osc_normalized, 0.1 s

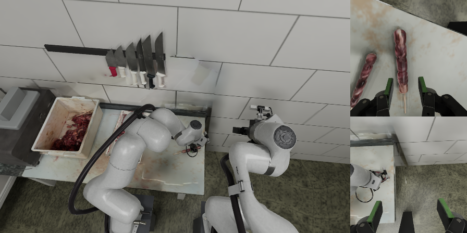R 353 -313 557, 51 0 -86, 0 -100 0, 91. L 441 -87 64, -1 0 -100, -93 -36 1, 47. Camera -92 -1 1356, 52 4 -85, 10 -100 2

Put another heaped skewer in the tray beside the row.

[0.000, 0.000, 0.000, 0.000, 0.000, 0.000, -1.00, -0.002, -0.002, 0.001, 0.000, 0.000, 0.000, -0.02]
